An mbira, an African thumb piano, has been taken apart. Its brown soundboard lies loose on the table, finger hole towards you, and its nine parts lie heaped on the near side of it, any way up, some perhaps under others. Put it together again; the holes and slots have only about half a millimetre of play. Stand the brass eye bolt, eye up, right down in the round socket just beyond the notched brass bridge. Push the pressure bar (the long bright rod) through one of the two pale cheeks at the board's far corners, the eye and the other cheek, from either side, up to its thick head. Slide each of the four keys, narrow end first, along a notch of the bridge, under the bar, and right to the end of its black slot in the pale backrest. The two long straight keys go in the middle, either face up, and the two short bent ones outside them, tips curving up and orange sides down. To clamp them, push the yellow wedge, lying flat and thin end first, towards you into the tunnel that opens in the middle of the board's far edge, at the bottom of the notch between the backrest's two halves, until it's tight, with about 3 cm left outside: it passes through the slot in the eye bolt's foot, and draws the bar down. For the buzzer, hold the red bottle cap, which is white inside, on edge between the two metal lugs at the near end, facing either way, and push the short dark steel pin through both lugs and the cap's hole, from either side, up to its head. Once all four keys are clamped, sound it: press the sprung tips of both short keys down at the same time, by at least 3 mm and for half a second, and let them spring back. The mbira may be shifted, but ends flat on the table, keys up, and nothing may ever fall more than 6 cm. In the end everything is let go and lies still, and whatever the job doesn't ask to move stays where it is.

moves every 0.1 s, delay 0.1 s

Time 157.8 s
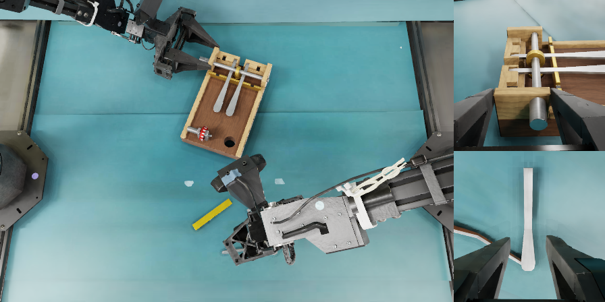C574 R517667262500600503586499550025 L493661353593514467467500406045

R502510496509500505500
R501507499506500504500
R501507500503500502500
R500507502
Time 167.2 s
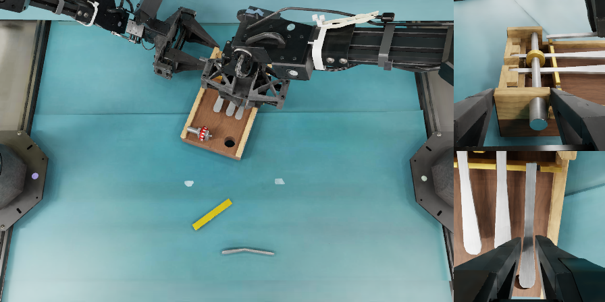C574 R507660325500600502595500470007 L493661353593514467467500406045

R504507498501500500494
R505509498502501499494
R505507498
R505505498
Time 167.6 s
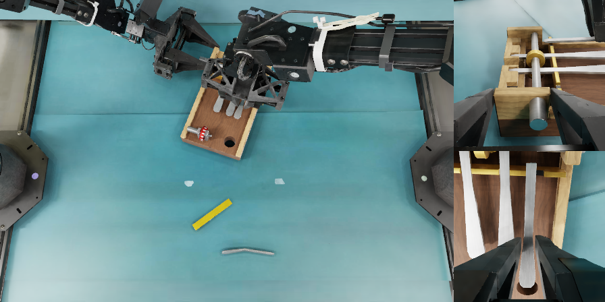C574 R507661326499600504595502469007 L493661353593514467467500406045

R505505497
R504504497
R504504497
R504504496
R504504496
R504504496
R503503496
R502502497
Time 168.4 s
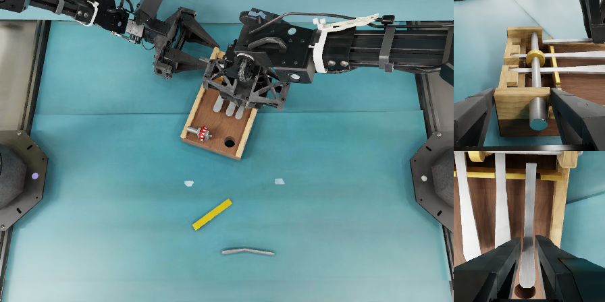C574 R508662326500600504595502469007 L493661353593514467467500406045

hold
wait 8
R500502501
R501504502
R501503501
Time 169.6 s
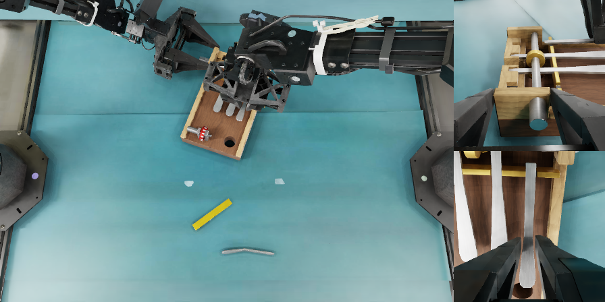C574 R508662325500600504595501469007 L493661353593514467467500406045

R501502501
hold
R500502501
hold
R501501501
R500501501
R500501501
R501501501
R501501501
R501501501
R500501500
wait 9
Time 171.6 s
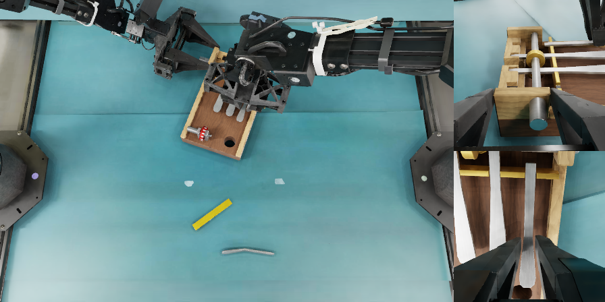C574 R509663325500600504595501469007 L493661353593514467467500406045

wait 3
R501500504499501500494
R501500506 L501500499
R502500509 L501500499
R503500509500501500494
R502499509
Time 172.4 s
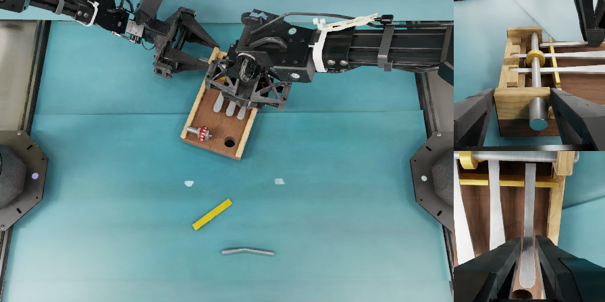C574 R509663327500600503595501468007 L493661353593514467467500406045

R502499509
R502499507
R502499507
R502499507
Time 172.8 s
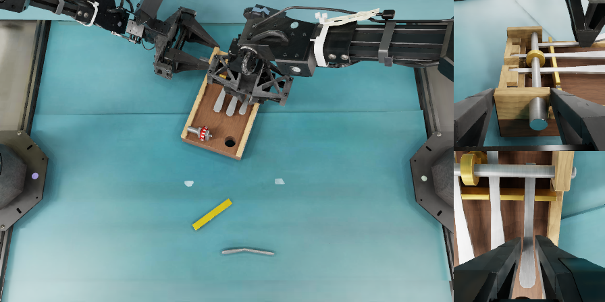C574 R510663329501600503595501468007 L493661353594514467467500406045

R502499506
R502499507
R502499508501499500494
R502499507
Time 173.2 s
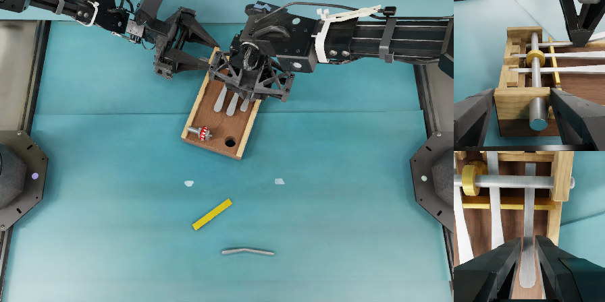C574 R511663331501600503595500468007 L493661353594514468467500406045

R502500508
R502500509
R502500508
R502499509501501500494
